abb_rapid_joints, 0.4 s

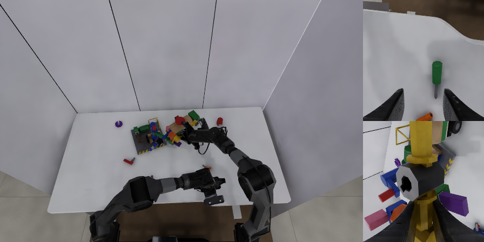R joints 25 108 -74 60 33 23, 403 -14 188, 36 68 -63, -51 -42 -75, 16. L joints -70 127 -100 6 51 98, 190 -159 75, 14 -23 -96, -14 96 -25, 40. Camera -105 -28 1071, 56 1 -83, 2 -100 -1
T_ROB_R: MoveAbsJ [25.4,107.5,-74.5,60.2,32.7,22.6], vmax, fine, tool0;
T_ROB_R: g_MoveTo 15.8;
T_ROB_L: MoveAbsJ [-70.3,127.4,-100.0,6.4,51.4,98.4], vmax, fine, tool0;
T_ROB_L: g_MoveTo 39.9;

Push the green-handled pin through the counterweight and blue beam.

T_ROB_R: g_MoveTo 0.0;
T_ROB_L: MoveAbsJ [-72.6,130.7,-106.4,9.1,61.9,97.2], vmax, fine, tool0;
T_ROB_L: g_MoveTo 39.5;
